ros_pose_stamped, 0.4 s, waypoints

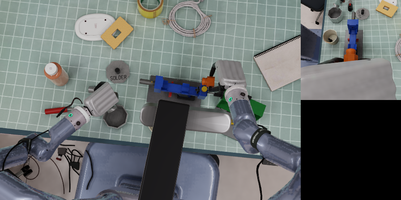R 435 -150 230, -8 51 -85, 100 3 -8, 31, tips -13 69 146, -28 114 143, -27 76 81, -46 82 80, -64 89 75. L 362 195 97, 20 0 -98, 60 -79 12, 31, tips 13 69 143, 28 116 141, 26 80 79, 43 82 74, 61 89 69. Camera 141 7 1386, 18 2 -98, 13 -99 0
right_pose: {position: {x: 0.4351, y: -0.1497, z: 0.2297}, orientation: {x: -0.679, y: -0.682, z: -0.158, w: 0.219}}
right_gripper: {position: 0.0309}
right_thumb: {thumb_x: -0.0128, thumb_y: 0.0691, thumb_z: 0.1459}
right_index: {index_x: -0.0281, index_y: 0.1142, index_z: 0.1432}
right_middle: {middle_x: -0.0272, middle_y: 0.0763, middle_z: 0.0812}
right_ring: {ring_x: -0.0458, ring_y: 0.0825, ring_z: 0.0795}
right_little: {little_x: -0.0635, little_y: 0.0889, little_z: 0.0748}
left_pose: {position: {x: 0.3622, y: 0.1954, z: 0.0972}, orientation: {x: 0.942, y: 0.320, z: 0.096, w: 0.031}}
left_gripper: {position: 0.0313}
left_thumb: {thumb_x: 0.0130, thumb_y: 0.0686, thumb_z: 0.1426}
left_index: {index_x: 0.0282, index_y: 0.1163, index_z: 0.1410}
left_middle: {middle_x: 0.0260, middle_y: 0.0796, middle_z: 0.0789}
left_ring: {ring_x: 0.0433, ring_y: 0.0816, ring_z: 0.0743}
left_little: {little_x: 0.0612, little_y: 0.0892, little_z: 0.0693}

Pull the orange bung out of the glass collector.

right_pose: {position: {x: 0.4359, y: -0.1503, z: 0.2298}, orientation: {x: -0.683, y: -0.679, z: -0.157, w: 0.218}}
right_gripper: {position: 0.0000}
right_thumb: {thumb_x: -0.0128, thumb_y: 0.0689, thumb_z: 0.1460}
right_index: {index_x: -0.0281, index_y: 0.1141, index_z: 0.1432}
left_pose: {position: {x: 0.3578, y: 0.1827, z: 0.1032}, orientation: {x: 0.943, y: 0.259, z: 0.204, w: -0.037}}
left_gripper: {position: 0.0000}
left_thumb: {thumb_x: 0.0130, thumb_y: 0.0684, thumb_z: 0.1427}
left_index: {index_x: 0.0282, index_y: 0.1161, index_z: 0.1409}
